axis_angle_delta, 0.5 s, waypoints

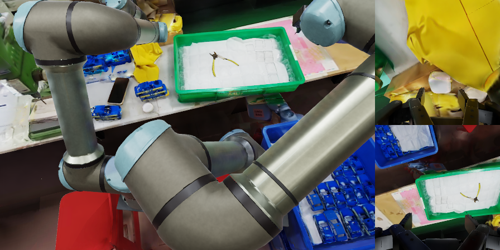R 371 -286 428, 48 -1 -88, 2 100 -1, 88. L 764 309 110, 55 -16 -82, 28 96 0, 58. Camera -194 -17 873, 48 10 -87, 10 -99 -5

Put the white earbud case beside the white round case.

left position: 1.0 -0.4 -3.0; gripper: 5.8
